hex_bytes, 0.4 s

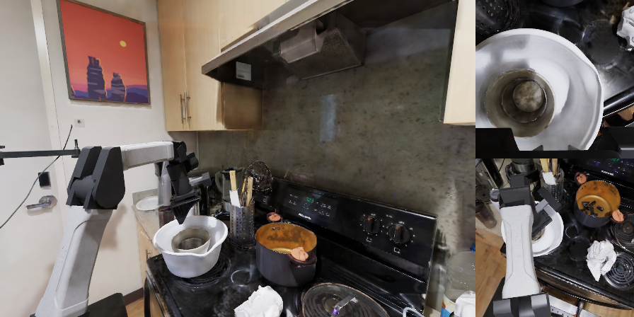R -204 304 638, 26 96 7, 17 3 -98, 30. Camera 530, 0 14 99, 100 1 0

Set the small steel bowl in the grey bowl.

80B7FD7F9800800800978
